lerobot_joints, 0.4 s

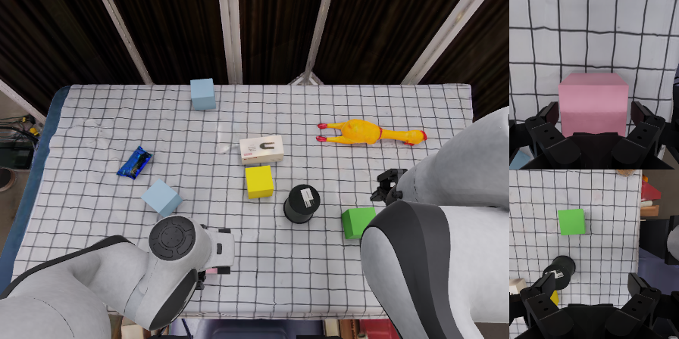R joints -1 -40 0 -154 1 113 45, 330 -252 313, -1 1 -100, -100 2 1, 85. L joints -15 -1 -13 -168 1 166 16, 293 101 57, 0 1 -100, -100 -1 0, 85. Camera 223 -22 838, 37 -1 -93, 0 -100 1
{"right_j1.pos": -1.1, "right_j2.pos": -40.3, "right_j3.pos": 0.4, "right_j4.pos": -153.6, "right_j5.pos": 1.0, "right_j6.pos": 112.7, "right_j7.pos": 45.1, "right_grip.pos": 100, "left_j1.pos": -14.5, "left_j2.pos": -1.3, "left_j3.pos": -12.7, "left_j4.pos": -168.1, "left_j5.pos": 0.6, "left_j6.pos": 166.3, "left_j7.pos": 16.3, "left_grip.pos": 100}

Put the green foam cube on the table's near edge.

{"right_j1.pos": -2.9, "right_j2.pos": -30.2, "right_j3.pos": -3.7, "right_j4.pos": -153.4, "right_j5.pos": -1.9, "right_j6.pos": 123.0, "right_j7.pos": 38.3, "right_grip.pos": 100, "left_j1.pos": -15.9, "left_j2.pos": -14.8, "left_j3.pos": -10.9, "left_j4.pos": -167.5, "left_j5.pos": -5.8, "left_j6.pos": 152.8, "left_j7.pos": 21.2, "left_grip.pos": 100}
